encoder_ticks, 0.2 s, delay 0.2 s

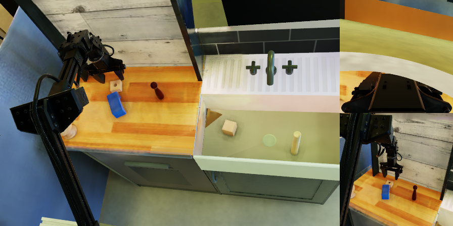R joints 22 48 -24 2 63 6, 418 167 149, 2 2 -100, 24 -97 -2, 47. Camera 31 -258 828, 38 32 -87, 19 -95 -26
2293,2595,1774,2070,2759,2122,47

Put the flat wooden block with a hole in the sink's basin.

2308,2630,1760,2066,2748,2131,48
